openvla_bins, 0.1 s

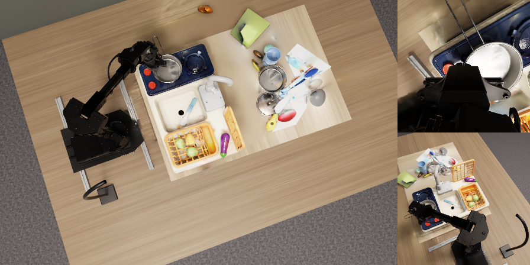R -149 -218 1122, 7 13 99, 99 14 -8, 3. Camera 1243, 1 -12 -99

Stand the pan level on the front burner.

128 128 128 128 128 128 0
